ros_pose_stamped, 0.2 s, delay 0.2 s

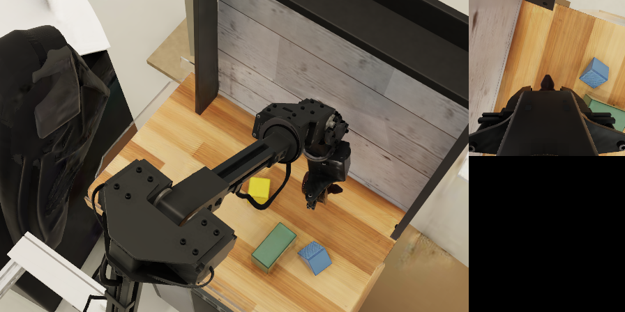R 345 -55 75, 2 -19 -98, -96 -27 3, 31. Camera 14 -150 853, 35 25 -90, 58 -82 0
pose: {position: {x: 0.3445, y: -0.0547, z: 0.0745}, orientation: {x: 0.795, y: -0.598, z: 0.067, w: 0.072}}
gripper: {position: 0.0313}

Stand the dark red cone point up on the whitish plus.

pose: {position: {x: 0.3545, y: -0.0095, z: 0.0954}, orientation: {x: 0.812, y: -0.427, z: 0.347, w: 0.194}}
gripper: {position: 0.0118}
